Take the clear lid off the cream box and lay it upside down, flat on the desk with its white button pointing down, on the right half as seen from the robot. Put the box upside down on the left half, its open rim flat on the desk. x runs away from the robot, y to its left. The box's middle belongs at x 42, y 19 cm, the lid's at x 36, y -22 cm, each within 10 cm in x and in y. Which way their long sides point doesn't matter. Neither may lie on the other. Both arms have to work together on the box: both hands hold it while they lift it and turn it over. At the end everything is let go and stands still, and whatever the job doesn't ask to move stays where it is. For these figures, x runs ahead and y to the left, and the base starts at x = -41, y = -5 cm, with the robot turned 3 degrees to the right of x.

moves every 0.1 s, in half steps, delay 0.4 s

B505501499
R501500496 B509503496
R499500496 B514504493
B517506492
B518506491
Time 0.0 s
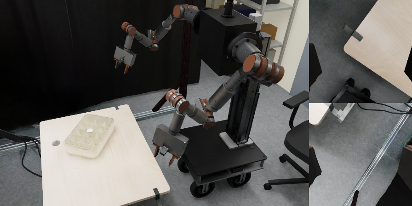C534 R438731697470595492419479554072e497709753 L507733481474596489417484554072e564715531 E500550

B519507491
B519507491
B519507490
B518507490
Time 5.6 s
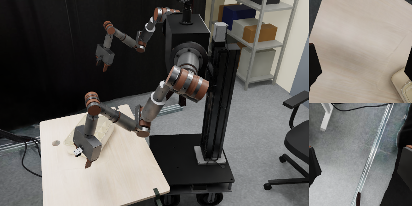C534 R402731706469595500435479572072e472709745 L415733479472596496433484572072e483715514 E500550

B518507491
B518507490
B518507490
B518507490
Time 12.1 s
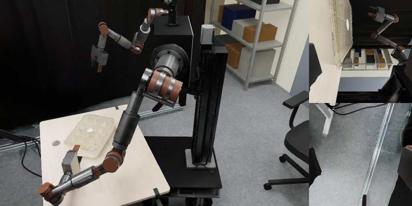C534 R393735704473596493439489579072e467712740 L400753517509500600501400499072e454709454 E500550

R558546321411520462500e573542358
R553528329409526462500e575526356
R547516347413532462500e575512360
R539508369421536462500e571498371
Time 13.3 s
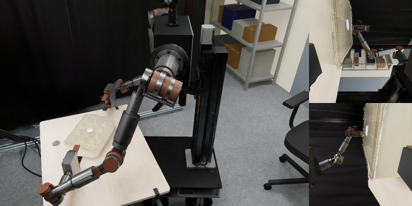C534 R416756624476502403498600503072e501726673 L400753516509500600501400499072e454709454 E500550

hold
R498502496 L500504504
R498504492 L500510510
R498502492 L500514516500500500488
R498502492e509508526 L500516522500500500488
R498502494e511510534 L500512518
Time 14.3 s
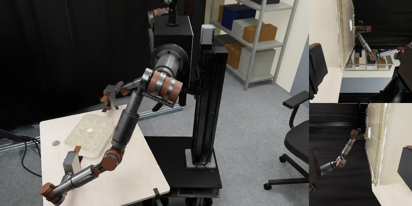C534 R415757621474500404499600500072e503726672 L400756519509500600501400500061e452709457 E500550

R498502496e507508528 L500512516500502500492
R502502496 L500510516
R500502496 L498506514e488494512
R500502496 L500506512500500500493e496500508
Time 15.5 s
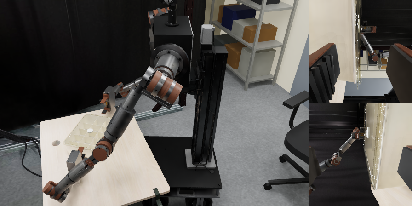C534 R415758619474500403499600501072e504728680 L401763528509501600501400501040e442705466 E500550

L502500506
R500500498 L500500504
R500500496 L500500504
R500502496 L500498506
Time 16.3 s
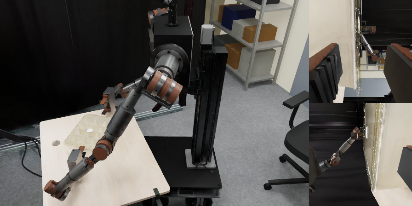C534 R415759617474500403500600501072e505728682 L401763531509500600501400500035e443705467 E500550

R500502498 L502500502500500500495
R498500494 L500500504500500500495
R498500494 L500500504
R498502496e496502512 L500500504
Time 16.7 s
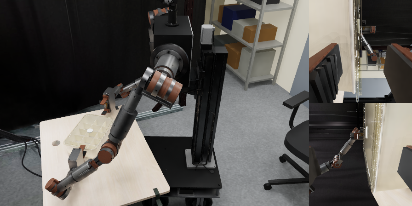C534 R415759617474500403499600500072e505728684 L402763532509500600501400500035e447709466 E500550

R500502496e498502514
hold
hold
hold
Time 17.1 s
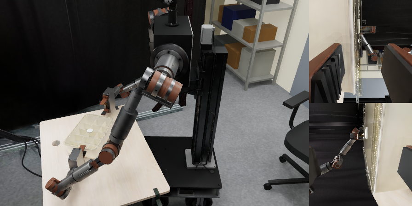C534 R414759616474500404500600500072e504728684 L402763532509500600501400500031e448709466 E500550

hold
L500498500500500500469e508504496
L500498500500500500469e508504496
L502500500500500500489
hold
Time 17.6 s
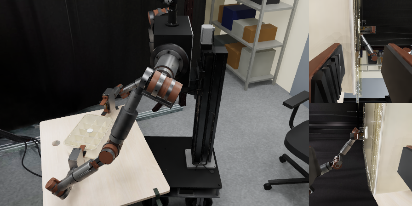C534 R414759616474500403500600500072e504729686 L402763533509500600501400500031e448710466 E500550

hold
hold
hold
hold
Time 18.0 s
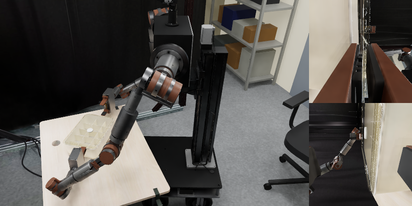C534 R414760616474500403500600500072e504729686 L402763533509500600501400500005e449710466 E500550

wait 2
R500500498 L500494500
R498500496 L500490500
R498500496 L502486502
R498498496 L502482502
L502486502
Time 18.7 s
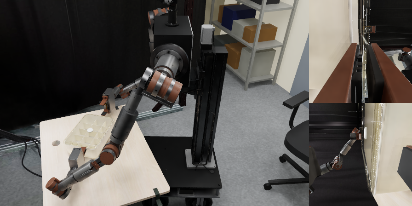C534 R414760616474500403500600500072e504729686 L402763533509500600501400500005e450710466 E500550

R500500496 L502490504
R500500496 L502490508
R498500496e498502512 L504490510
Re496502514 L504494510
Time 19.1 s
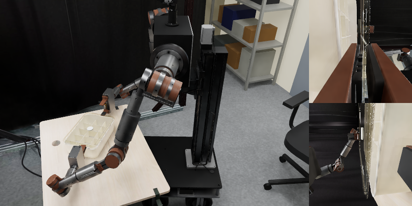C534 R414760615474500404499600501072e504728686 L402760534510500600501400500005e455713464 E500550

R500500498 L504496510
L502496510
L502496510
R500500498 L502496508
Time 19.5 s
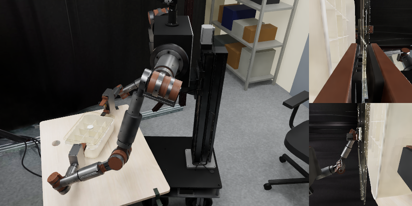C534 R414759614474500403499600500072e504729686 L402758535509500600501400500004e458715463 E500550

L502498506
R500500498 L502498506
L502498506
R500500498 L502498506
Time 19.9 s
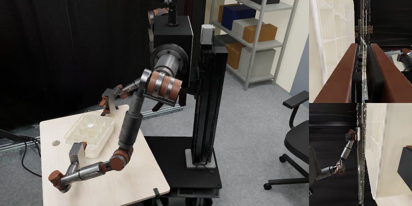C534 R414760614474500404499600501072e504729687 L403758537509500600501400500004e460716463 E500550

R498500498 L502498506
R498498498e496500510 L502498504
R500500498e498502512 L502498504
L500496504
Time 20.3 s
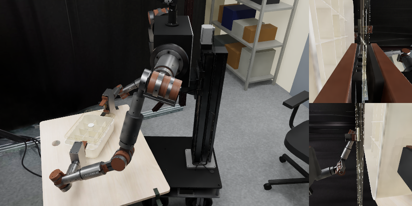C534 R414760614474500404500600501072e504729687 L403757538509500600501400500004e461716463 E500550

L500498506
hold
R500498498 L502498502
R500498498 L502498504
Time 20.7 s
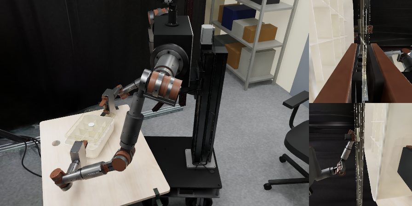C534 R414760613474500403499600500072e504729688 L403757539509500600501400500004e462717463 E500550

R498500498 L502498504
R500500496 L500498504
L500498504
L500498504
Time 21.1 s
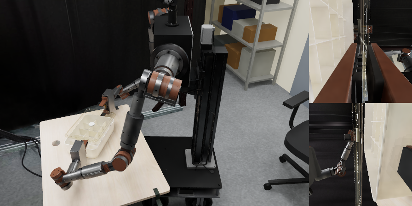C534 R414760613474500403500600501072e504729688 L404757540509500600501400500004e462717463 E500550

hold
hold
hold
hold
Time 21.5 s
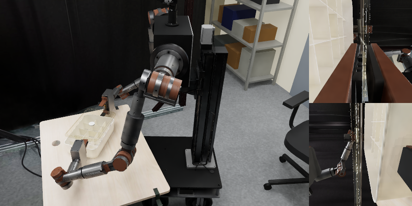C534 R413760613474500404500600501072e503729688 L404757540509500600501400500004e462717463 E500550

R498500500500500500460
R498500500500500500460
R500500500500500500460
R500500500500500500464
R500500500500500500478
R500500500500500500492
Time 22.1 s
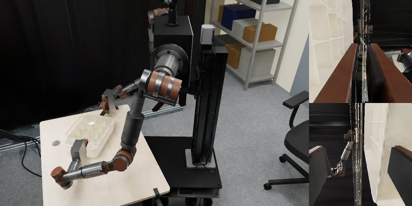C534 R413760613474500403500600501045e503729688 L404756541509500600501400500004e462717464 E500550

R500500500500500500492
R500500500500500500492
hold
hold
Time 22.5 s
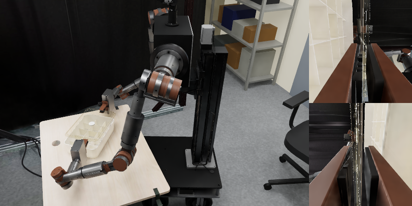C534 R413760613474500403500600501010e503729688 L404756541509500600501400500004e463717464 E500550

hold
hold
L500500500500500500522
L500498500500500500522
L500500500500500500509
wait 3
R502496502 L500496496
R502492506 L500494492
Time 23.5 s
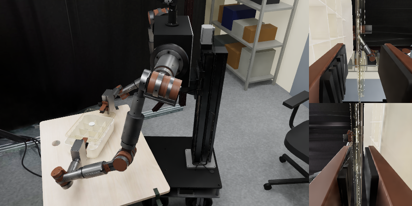C534 R413760613474501404500600501010e503729688 L404756541509500600501400500026e463717464 E500550

R502486512 L496492486498500500507
R504482518 L492490480496500500507
R502480518498500496492 L492492486490502502500
R500480518498498492492 L492496496482504502500
R500484514498498492492 L494498500484502502500
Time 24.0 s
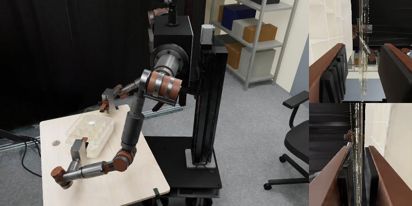C534 R413758614474500403499600501010e504729688 L404755540510500600501400500030e463717462 E500550

R498484514498500488492 L494502504484502504493
R494480516496498482492 L492504508478504504493
R492478518496498482492 L492504508476506505500
R496488512498500490492 L496502504486504502500
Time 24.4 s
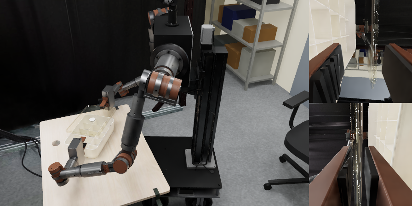C534 R414754617475500403503600499010e505729691 L402754538511509599502400508032e463716459 E500550

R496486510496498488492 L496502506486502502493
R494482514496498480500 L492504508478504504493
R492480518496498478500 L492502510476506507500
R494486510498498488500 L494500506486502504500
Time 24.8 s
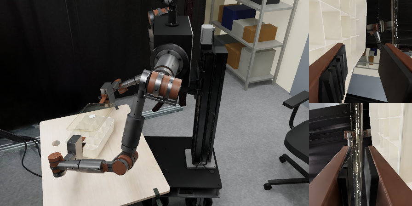C534 R413751620475500403515599497005e505729693 L401755539513523596505403523026e463715456 E500550

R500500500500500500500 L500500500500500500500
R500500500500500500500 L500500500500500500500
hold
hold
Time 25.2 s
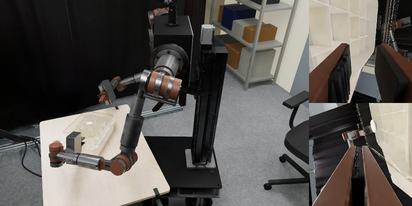C534 R412747623477500403528596493000e504730695 L399756541514537592509407536020e461714454 E500550

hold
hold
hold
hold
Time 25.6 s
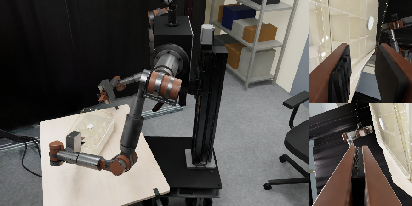C534 R412747623477500403528596493000e504730696 L399755541514538592509407537020e461713454 E500550

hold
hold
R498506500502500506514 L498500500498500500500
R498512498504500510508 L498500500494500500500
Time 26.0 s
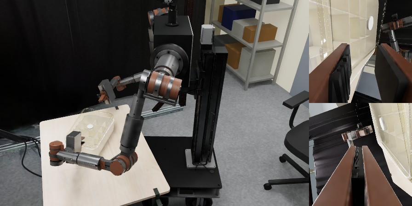C534 R412747623477500403528596493000e504730696 L399755541514538592509407537020e461713454 E500550

R496520498506498516509 L496500498490502502500
R496524496508498522507 L494502496486504504500
R496516498506500514500 L496500498490502502500
R496518498506500514511 L496500498488502502494
R496524496508498520511 L492502496482502502494
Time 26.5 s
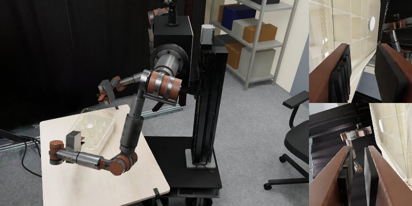C534 R411748623477501403523597495012e503730695 L399756541514540590509409539020e461713454 E500550

R496516496506498514500 L494500498486502502500
R496516498506500512511 L494500498488504504500
R496522498508500518511 L494500496486504504500
R498518498506498514500 L494500498488502502500
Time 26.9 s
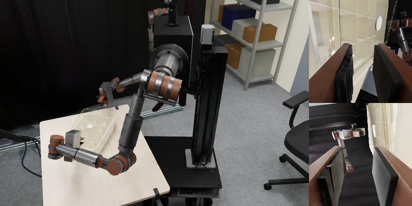C534 R411753622478503403509600501026e501729695 L398756541515549586511413548015e459711452 E500550

R496514494504498512505 L494500498486502502495
R494514492506500512505 L492500496482502502495
R496510492504500508500 L494500498486502502500
R498506490 L496500498488502502500
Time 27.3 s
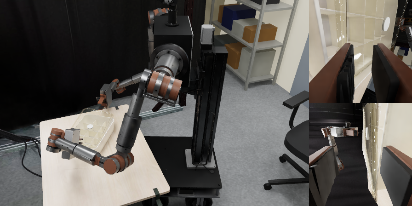C534 R410757622478506403497600507039e500729695 L397756540516559580514419557014e455709451 E500550

R498504488 L494500498488502502500
R498502486 L494500498488504504500
R498500490 L496500498492502502500
R498500492500500500494 L496500498492500502500
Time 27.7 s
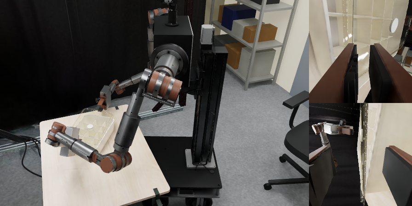C534 R409760621478508403491599510044e498729695 L395757540516566573516425564009e452707451 E500550

R498502492500500500494 L496500498490502502500
R500502490 L496500500492502502500
R498500492 L496498500492502502500
R498500492 L496500498492502500500
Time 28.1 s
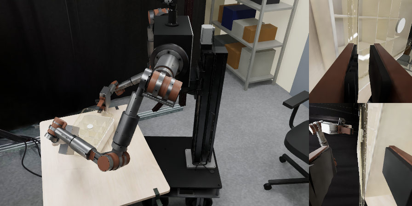C534 R408760618478508403491599510042e497729694 L394757539516572568518430569009e450706452 E500550

R498500494 L496500498494500502500
R500500494 L496498500496500502500
R500500494 L498500500496502500500
R498500494 L498500500496500500500
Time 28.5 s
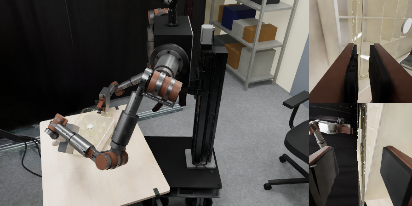C534 R408761617478508403491599510039e497729693 L394757539516576563520435573009e448704452 E500550

R498500494 L498500500496500502500
R498500494 L498500498496500502500
R500502496 L498500498494500500500
R500500496
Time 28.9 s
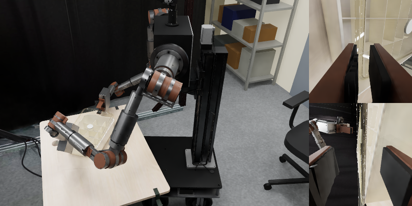C534 R408761616478508403491599510039e497729692 L393757539515578560521438575009e446704453 E500550

R500500496 L498498500496502500500
R498500496500500500494 L498500500496502500491
R498500496500500500494 L496500500496500502491
R500500494
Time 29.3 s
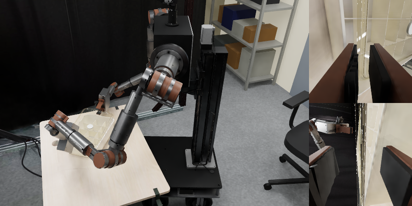C534 R408761615478508403491599510039e496729691 L393757538515580558521440577009e446703453 E500550

R500500494 L500500498496502500500
hold
hold
hold
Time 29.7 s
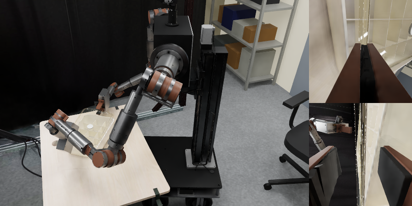C534 R407761614478508403491599510035e496729691 L393757538515581557522441578000e445703453 E500550

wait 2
R500500500500500500466
R500500500500500500466
R500500498500500500486
R500500500500500500491
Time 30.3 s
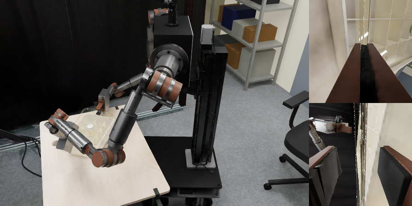C534 R407761613478508403491599510034e496728690 L392757538515582556522442579000e444702454 E500550

R500500500500500500491
R500500500500500500492
hold
hold
